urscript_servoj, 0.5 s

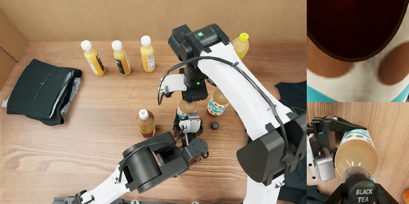R joints 29 118 118 -90 1 -69, 346 -69 201, 2 -2 -100, 99 12 2, 32. L joints -62 140 55 76 -66 -5, 351 -65 56, 99 9 -6, 8 -100 -5, 59. Camera 49 8 752, 44 7 -89, 4 -100 -6
servoj([0.5103, 2.0523, 2.0664, -1.5691, 0.0206, -1.2008]) # right
rq_move(165) # right
servoj([-1.0786, 2.4427, 0.9644, 1.3205, -1.1469, -0.0915]) # left
rq_move(91) # left

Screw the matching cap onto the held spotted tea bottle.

servoj([0.5051, 2.0679, 2.0380, -1.5580, -0.0137, -0.2328]) # right
rq_move(195) # right
servoj([-1.0775, 2.4272, 0.9678, 1.3272, -1.1456, -0.0890]) # left
rq_move(100) # left
